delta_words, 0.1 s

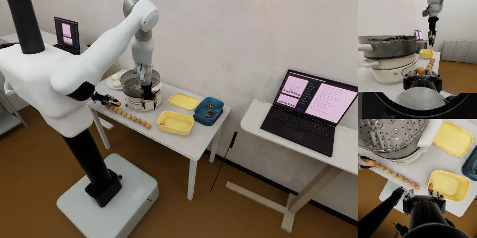R -190 758 925, -1 100 0, 100 1 -5, 62. L -446 832 1067, 94 30 -16, -17 2 -98, 36. Camera 913, 0 68 74, 100 0 0

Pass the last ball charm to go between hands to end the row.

R right 10 up 4 away 1 tipaway 0 open 8 L left 35 down 8 away 15 tipnear 1 tipleft 1 close 12
